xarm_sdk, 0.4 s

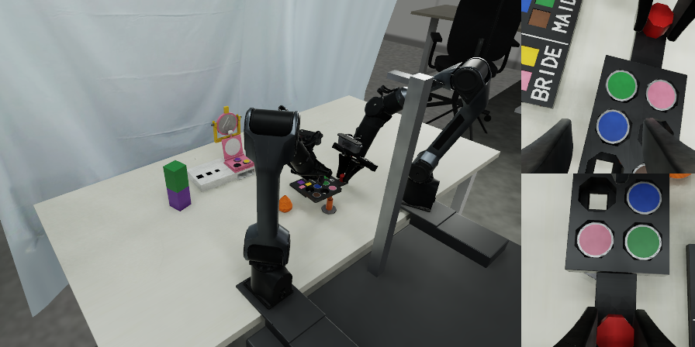R 152 -117 94, 1 49 -87, 100 -2 0, 20. L 174 -19 114, 2 -56 -83, -97 -19 12, 42. Camera -481 634 722, 69 -48 -54, -58 -82 0
right.set_servo_cartesian([151.7, -117.0, 93.7, 179.9, -29.6, 88.9])
right.set_gripper_position(169)
left.set_servo_cartesian([174.3, -19.1, 113.9, 172.1, -33.5, -74.3])
left.set_gripper_position(354)

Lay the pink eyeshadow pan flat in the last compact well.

right.set_servo_cartesian([151.5, -117.0, 93.7, 179.8, -29.6, 88.9])
right.set_gripper_position(65)
left.set_servo_cartesian([138.1, -29.7, 105.5, 179.7, -38.6, -91.1])
left.set_gripper_position(359)
